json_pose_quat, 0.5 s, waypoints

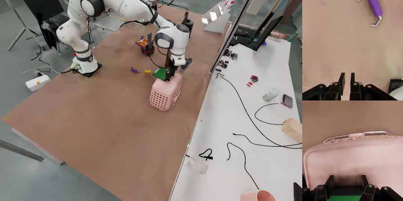R 709 -441 178, 0 0 -100, -14 -99 0, 56. L 233 276 172, 0 27 -96, -100 0 0, 14. Camera 861 -1149 871, -22 54 -81, 89 44 6
{"right": {"position": [0.709, -0.441, 0.178], "rotation": [0.002, -0.998, 0.070, 0.001], "gripper": 0.056}, "left": {"position": [0.233, 0.276, 0.172], "rotation": [0.095, -0.702, 0.699, 0.095], "gripper": 0.014}}

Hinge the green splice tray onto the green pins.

{"right": {"position": [0.708, -0.439, 0.205], "rotation": [-0.002, -0.998, 0.069, -0.003], "gripper": 0.054}}
